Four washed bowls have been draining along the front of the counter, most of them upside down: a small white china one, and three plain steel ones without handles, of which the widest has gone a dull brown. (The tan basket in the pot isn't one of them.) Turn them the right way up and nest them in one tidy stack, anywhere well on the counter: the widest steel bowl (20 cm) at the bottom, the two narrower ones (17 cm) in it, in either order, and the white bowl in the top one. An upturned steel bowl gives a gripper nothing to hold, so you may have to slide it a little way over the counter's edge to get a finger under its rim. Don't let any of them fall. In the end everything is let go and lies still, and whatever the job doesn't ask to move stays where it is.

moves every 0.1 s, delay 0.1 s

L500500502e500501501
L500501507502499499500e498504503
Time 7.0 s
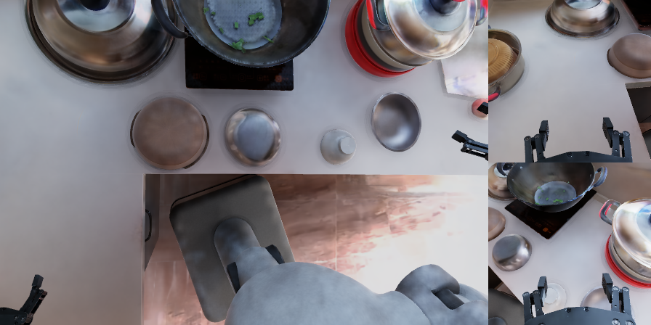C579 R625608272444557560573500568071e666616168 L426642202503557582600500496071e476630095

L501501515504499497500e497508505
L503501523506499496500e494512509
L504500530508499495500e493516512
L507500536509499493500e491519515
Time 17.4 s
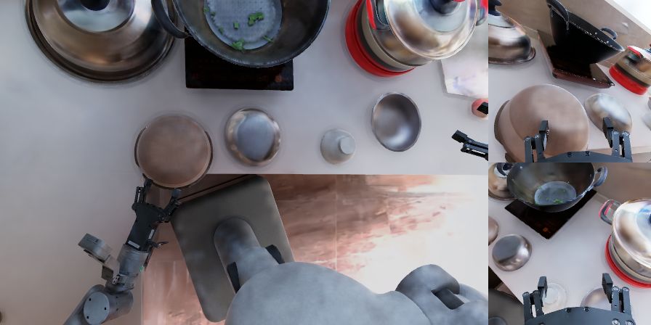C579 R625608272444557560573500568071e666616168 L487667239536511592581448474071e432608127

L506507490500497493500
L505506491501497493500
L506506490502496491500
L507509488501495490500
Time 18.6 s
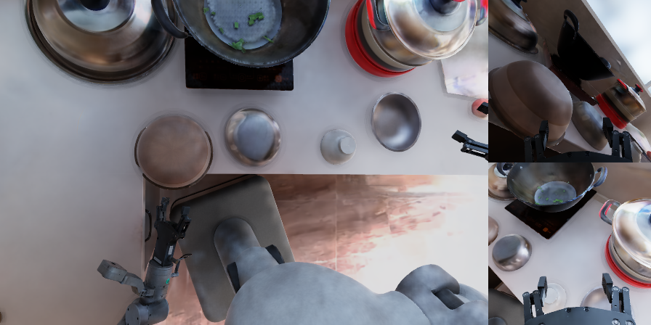C579 R625608272444557560573500568071e666616168 L494673228521495598561423483071e443626117

L504507493500496493500
L503508497500496494500
L502510499500495492500
L503511500499495491500
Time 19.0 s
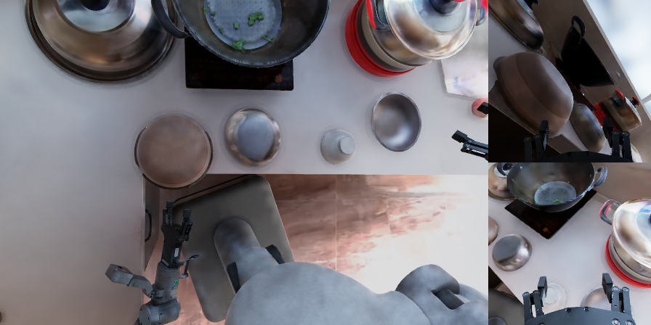C579 R625608272444557560573500568071e666616168 L495677226514492599553416486071e449631114

L503509500499496493500
L502508500499496494500
L502508500499496494500
L502507500500496495500
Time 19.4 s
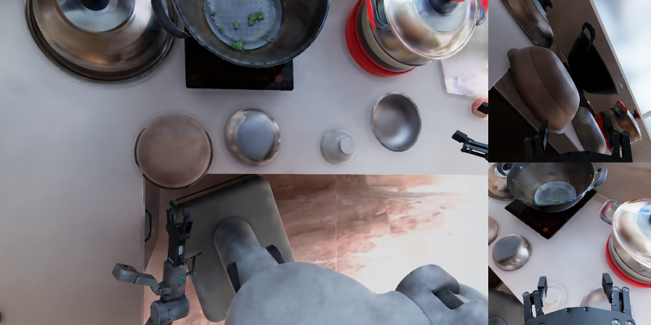C579 R625608272444557560573500568071e666616168 L495680226506493600545411491071e455637112

L502506501500497495500
L501506501499497495500
L501505500499498496500
L502504500500499497500
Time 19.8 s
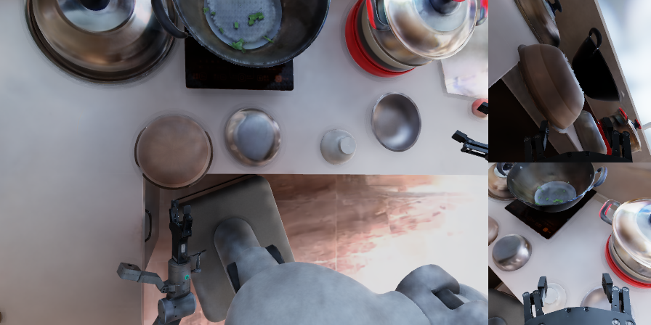C579 R625608272444557560573500568071e666616168 L496682226501493600540408493071e458639112

L502504500500499497500
L501504500500498497500
L501503500500498497500
L501504500499498497500
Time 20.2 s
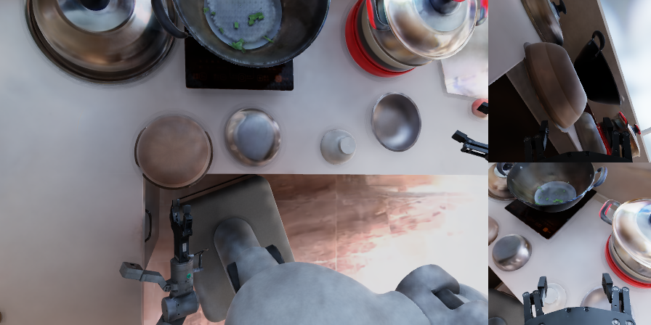C579 R625608272444557560573500568071e666616168 L496684226499493600536407494071e460641111

L501504500499498497500
L501504500500498497500
L502504500500499497500
L502504500499499497500
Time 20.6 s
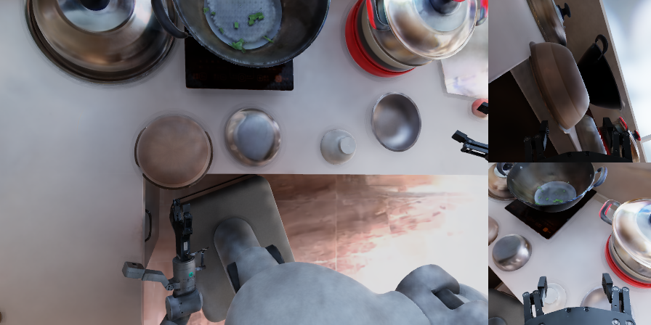C579 R625608272444557560573500568071e666616168 L496685227496494600533406496071e463643111

L501504500499498497500
L501504500500498497500
L501505500500498497500
L501503499
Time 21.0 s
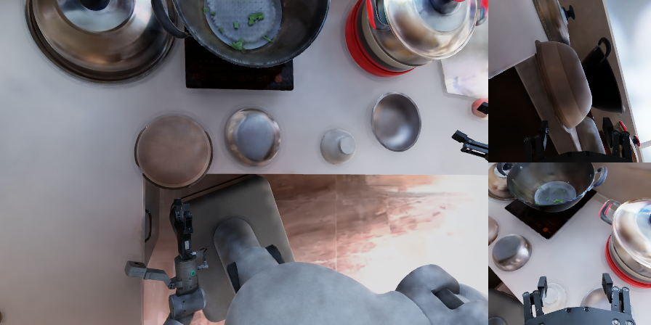C579 R625608272444557560573500568071e666616168 L496687227493495600529404497071e465644111

hold
hold
hold
L501501505
L500501511
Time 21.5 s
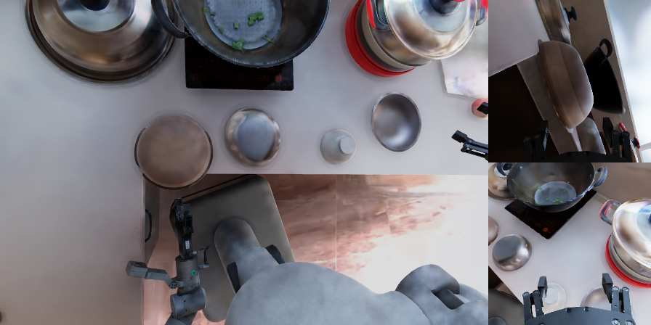C579 R625608272444557560573500568071e666616168 L496687227492495600528404497071e466645111

L499500514500499501500
L499500515
L498500515
L498499515
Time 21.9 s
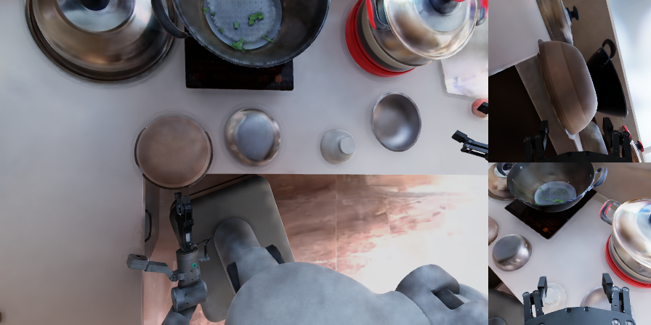C579 R625608272444557560573500568071e666616168 L496688232491495599528404498071e466647113

L499499514
L499499514
L498495512501500498500
L498491509502500497500
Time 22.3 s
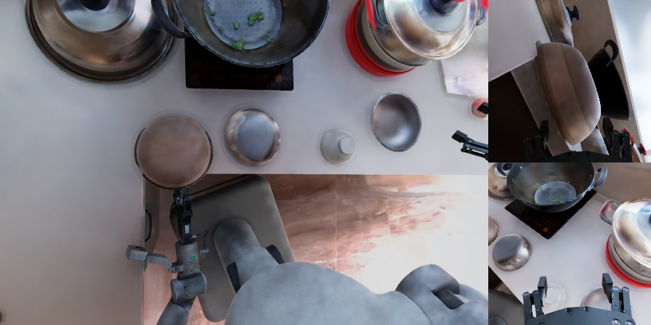C579 R625608272444557560573500568071e666616168 L496688237491495599528404498071e467649115

L498487505503500496500
L498485503504501496500
L498485501504501495500
L498486499503500495500
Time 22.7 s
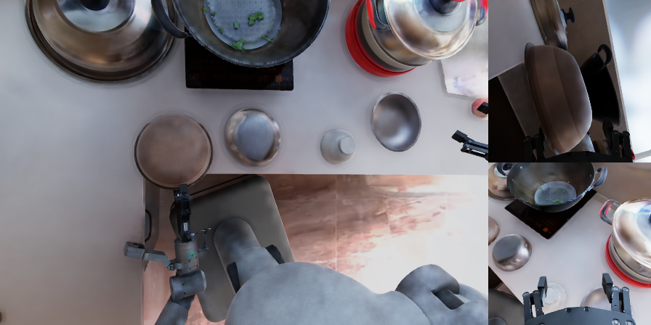C579 R625608272444557560573500568071e666616168 L495683239491492599522403494071e466649116

L498485499503500496500
L498485500503501496500
L498485500504501495500
L498484500504500495500
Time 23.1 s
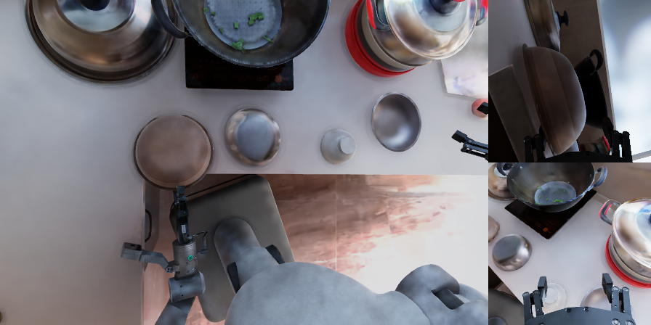C579 R625608272444557560573500568071e666616168 L494678239491489599515402490071e466648115

L499491500502500497500
L500496500
hold
hold
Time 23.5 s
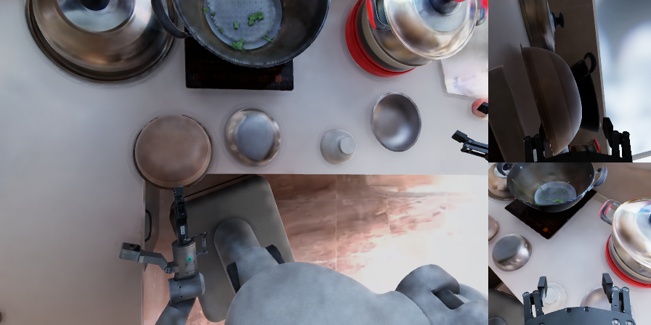C579 R625608272444557560573500568071e666616168 L494675239491487599512401488071e466648114

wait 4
L499495503503500500460
L498490506506501499460
L497488509507501498460
L497487509508500498460
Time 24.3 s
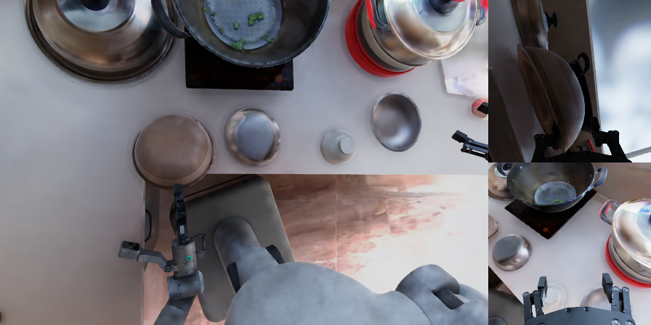C579 R625608272444557560573500568071e666616168 L494672240492481598510402482035e466649115

L497487509508500498472
L497489509508500498487
L497490509507500498492
L497489510507500498492
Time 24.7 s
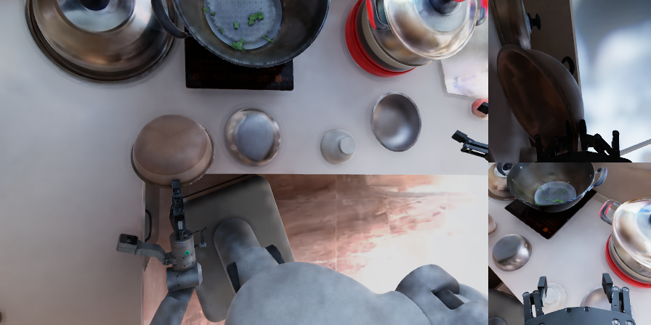C579 R625608272444557560573500568071e666616168 L493666243492470595507405471008e468652117

L497488510507501499493
L497489509507501499494
L497489509506500499495
L498489509505500500496
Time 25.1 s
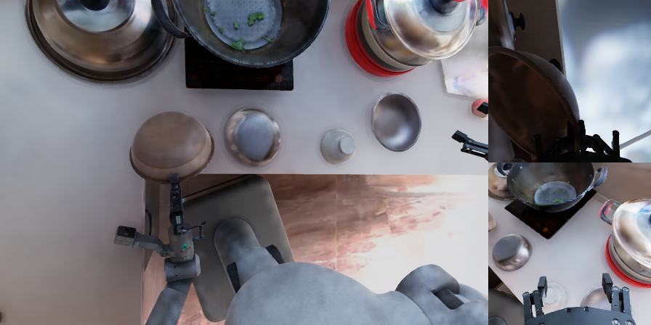C579 R625608272444557560573500568071e666616168 L492661246492461592505408461005e470655120

L499488509504500500496
L499488509503499500497
L499491506
L499489504502499501497
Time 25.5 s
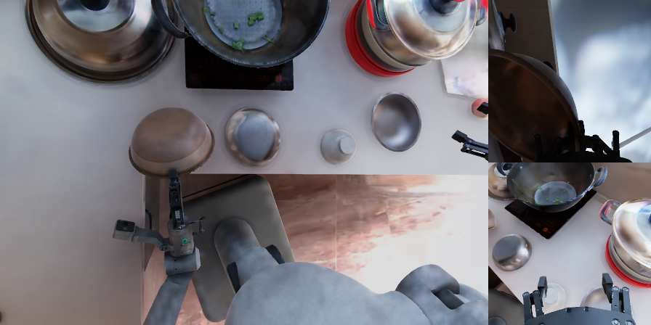C579 R625608272444557560573500568071e666616168 L492658249492457590504410457004e471656123

L499486504502498501497
L499487504502498500497
L500487503502497500497
L499485502501496500497
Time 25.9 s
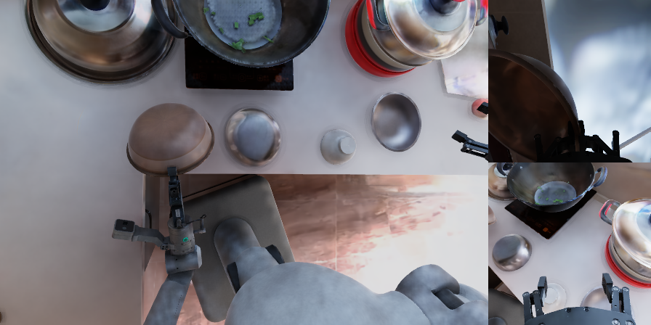C579 R625608272444557560573500568071e666616168 L492654251490455589506410456004e471657123

L500485501501496500497
L500486500500496500497
L500486500500496500497
L501486500501497500497
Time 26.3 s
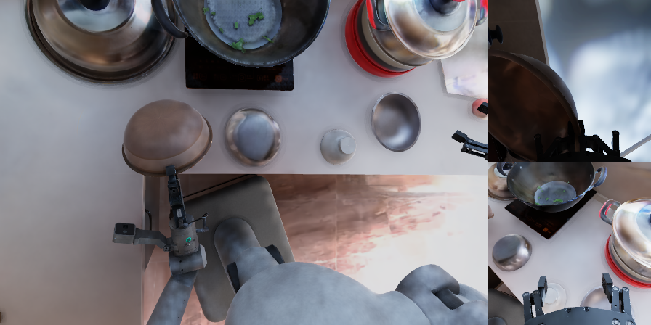C579 R625608272444557560573500568071e666616168 L491648251485455588509411456004e473658123

L501493500
L501498500
hold
hold
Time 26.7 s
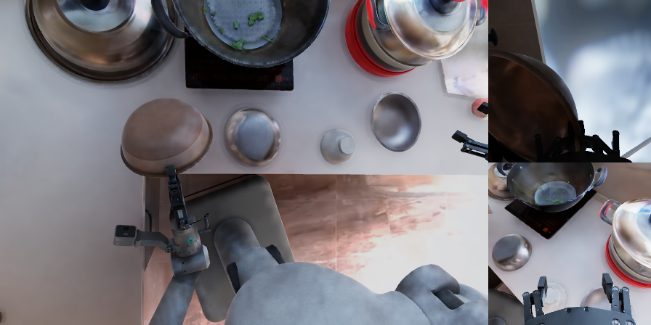C579 R625608272444557560573500568071e666616168 L491646251483454587509411455004e473658123

L501497500e500500501
L504492501502500504497e497501503
L508483502506502509497e494502508
L512475502510503513497e490502513
L517469501513503517497e486502517
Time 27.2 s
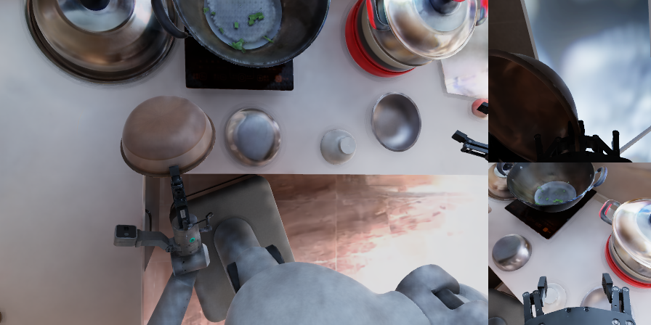C579 R625608272444557560573500568071e666616168 L494641251488449585516415450004e472658125

L522465500515504520497e483502521
L527463497517505523497e481501523
L532463493520505527497e479499526
L537467489522506530497e477497529
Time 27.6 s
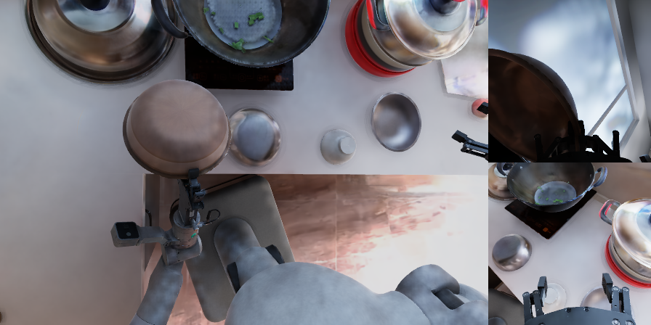C579 R625608272444557560573500568071e666616168 L505627250512430571535436431004e465658133

L541473486524506532497e475494530
L542482482525506534497e474492532
L542493480526507535497e474488532
L538506480527507537497e474485531
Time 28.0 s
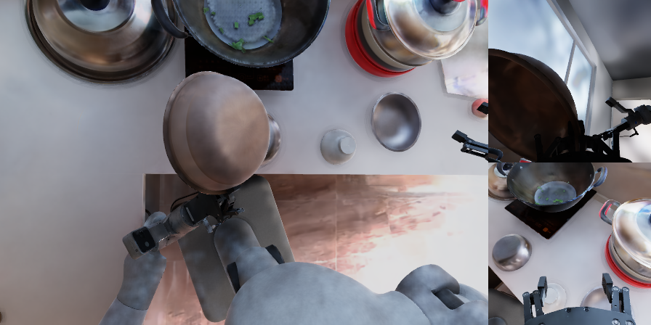C579 R625608272444557560573500568071e666616168 L523618242552426541547484413004e456656145

L533519482527506539497e474482530
L524531486526506540497e474478528
L513541490526506540497e475475527
L499548498525505541497e476473525
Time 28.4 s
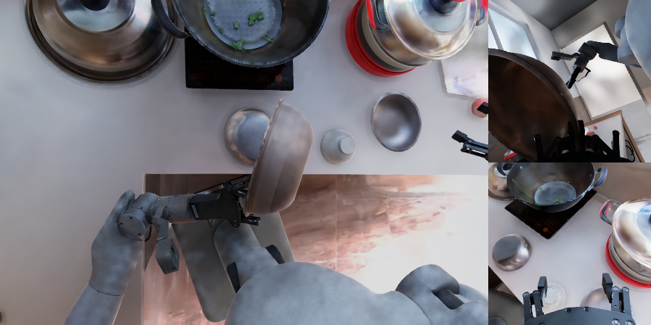C579 R625608272444557560573500568071e666616168 L536628233590457510529542414004e446648156

L486552506524505541497e478471522
L471553514522504541497e480470519
L458550521521502540497e481469515
L446544526519501539497e483469512
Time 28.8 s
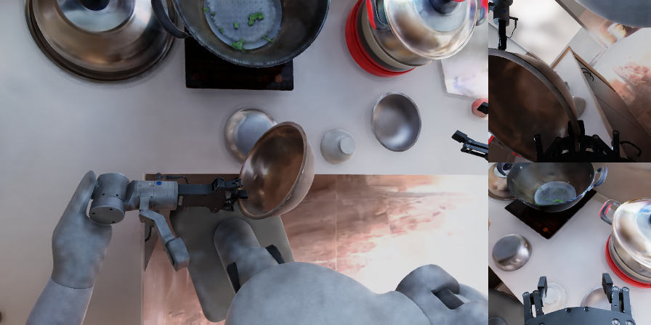C579 R625608272444557560573500568071e666616168 L529652235599515497487574434004e437637165

L436536529517500538497e485469510
L429526532516499536497e487471507
L426516532514498533497e489472505
L426507531512497530497e491475503
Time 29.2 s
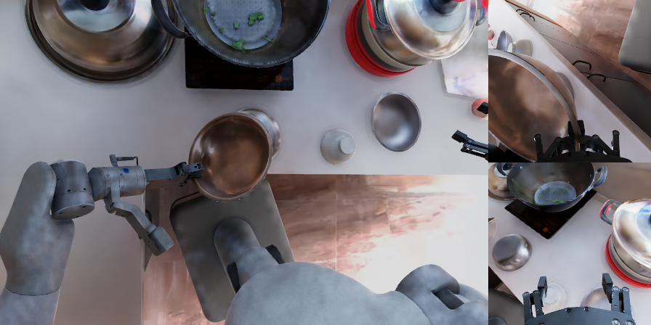C579 R625608272444557560573500568071e666616168 L503668246576564506446569452004e432626168

L429500527510496528497e492477501
L435494523509496524497e494480500
L443491519507496520497e495483499
L453490515505497515497e496487499
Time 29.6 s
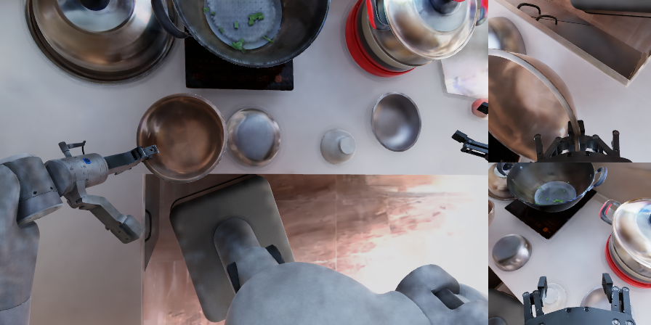C579 R625608272444557560573500568071e666616168 L475669257546586520424550458004e429618169

L466490510504497511497e497490499
L479493506503498506497e498494498
L492496503e499497499
L499498502
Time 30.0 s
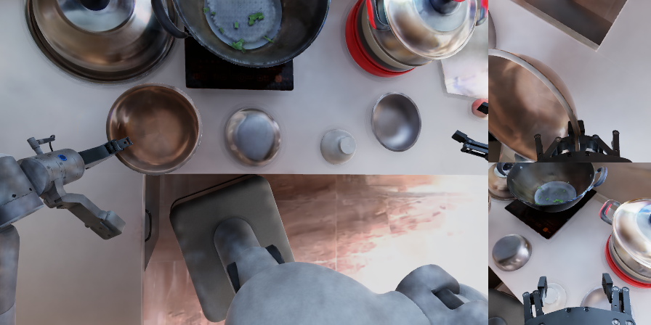C579 R625608272444557560573500568071e666616168 L464667260533591525419541458004e428614168

L499498501
L499498501
L499498501
L500498501
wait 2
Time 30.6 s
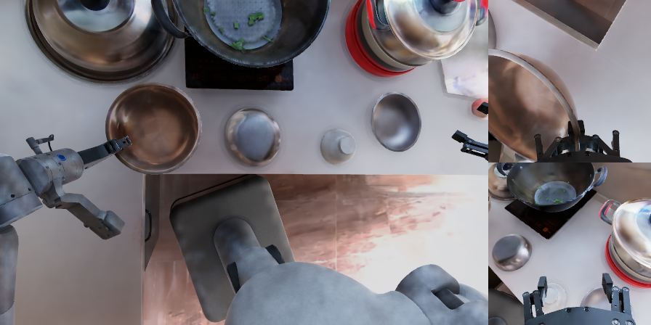C579 R625608272444557560573500568071e666616168 L463666260533591525419541458004e428614168

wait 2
L500510502e501503501
L500531504e503510502
L501550502499500499497e505517502
L503545497498500498497e504515501
L503524496e502508501
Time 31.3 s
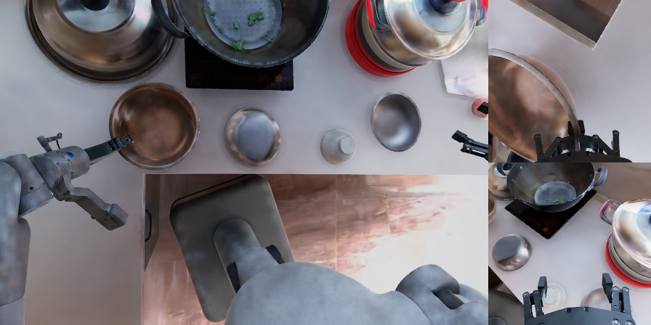C579 R625608272444557560573500568071e666616168 L463678262534590526420542458004e429617169

L502507498
L501502499
L500502499
L500502499
L501502499
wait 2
L500500499499501500529
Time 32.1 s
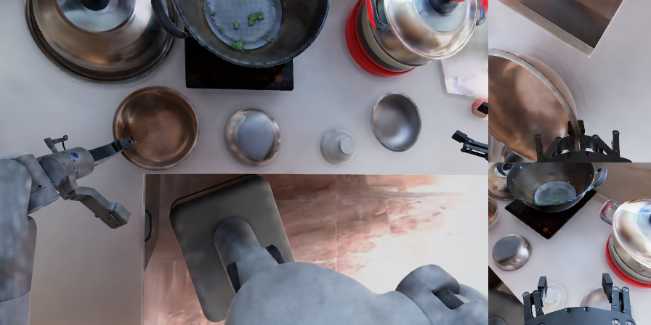C579 R625608272444557560573500568071e666616168 L463681262535590526420543457004e429619169

L499498499499501500529
L496492498500500500523
L494486498501500500506
L494487498
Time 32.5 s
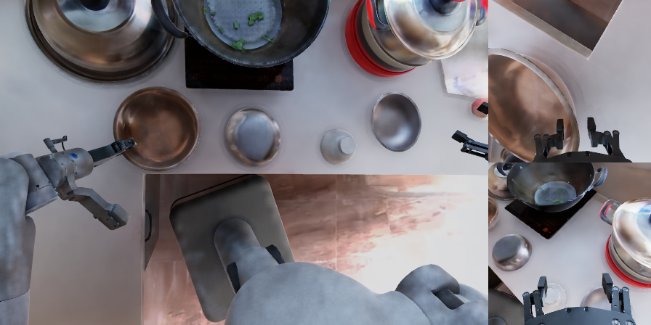C579 R625608272444557560573500568071e666616168 L463680260535590524420543457031e429618168

L495486498e496486497
L495484497e495484496
L494485498
L496492500
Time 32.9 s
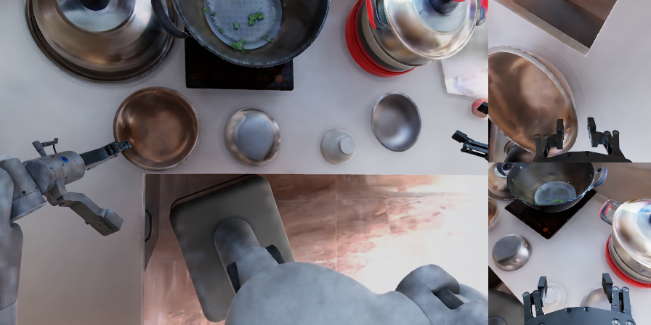C579 R625608272444557560573500568071e666616168 L461676259535590525420543457031e428614167

L498496500
L499498500
L499498500
L499498500
L500498501
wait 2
